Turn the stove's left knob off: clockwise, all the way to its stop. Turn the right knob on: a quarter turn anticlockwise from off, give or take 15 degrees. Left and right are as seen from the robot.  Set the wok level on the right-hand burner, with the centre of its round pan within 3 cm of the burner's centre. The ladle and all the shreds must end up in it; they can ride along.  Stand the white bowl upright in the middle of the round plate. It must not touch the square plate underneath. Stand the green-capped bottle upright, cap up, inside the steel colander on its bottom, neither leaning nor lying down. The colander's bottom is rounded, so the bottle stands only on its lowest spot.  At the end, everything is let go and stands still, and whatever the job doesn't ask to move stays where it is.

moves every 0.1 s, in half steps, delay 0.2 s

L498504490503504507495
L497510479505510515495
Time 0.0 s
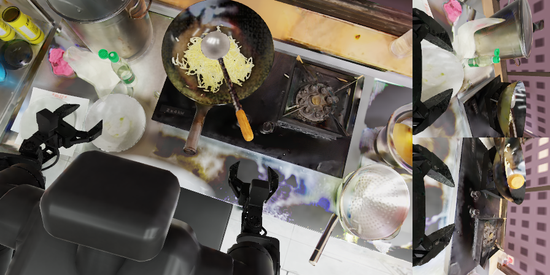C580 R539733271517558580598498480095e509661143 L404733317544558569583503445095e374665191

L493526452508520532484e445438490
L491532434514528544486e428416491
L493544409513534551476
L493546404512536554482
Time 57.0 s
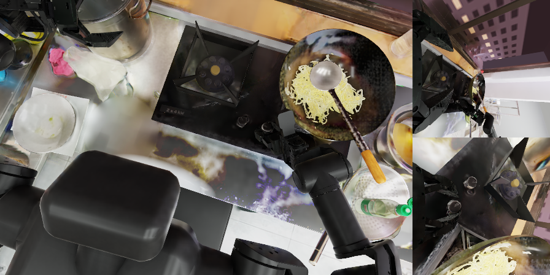C580 R553745303483582554596500529047e579657194 L453659357594529519516512402094e348655273

R444450446492528497500
R445466453494520501500
R461480467496512502500
R486492484497506499500e488514488
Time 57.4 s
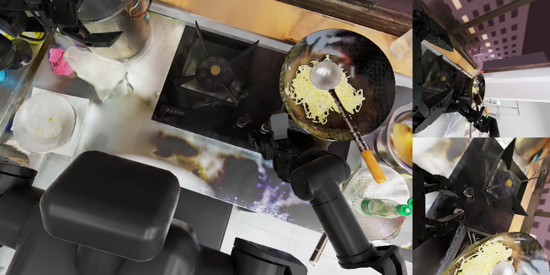C580 R544735295493585553599500514047e580655191 L453659357594529519516512402094e348655273

R493498494e490512493
hold
hold
hold
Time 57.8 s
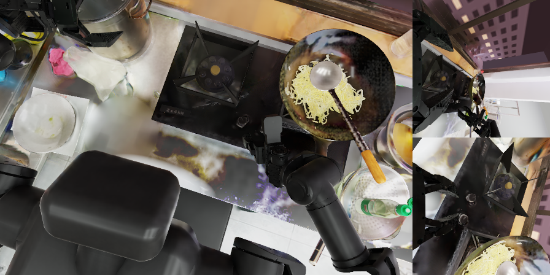C580 R542733293494585552599500511047e578657189 L453659357594529519516512402094e348655273

hold
hold
hold
hold
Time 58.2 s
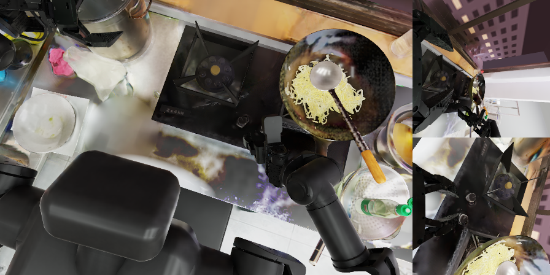C580 R542733293494585552599500511047e578657189 L453659357594529519516512402094e348655273

hold
hold
hold
hold
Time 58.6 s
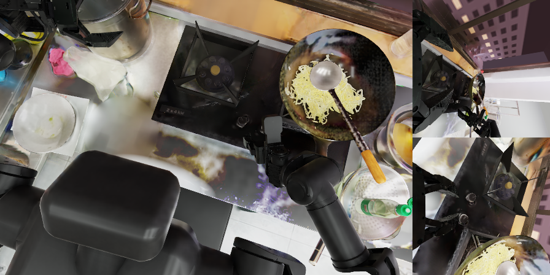C580 R542733293494585552599500511047e578657189 L453659357594529519516512402094e348655273

hold
hold
hold
hold
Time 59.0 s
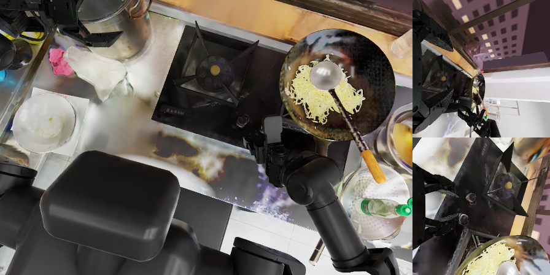C580 R542733293494585552599500511047e578657189 L453659357594529519516512402094e348655273

done
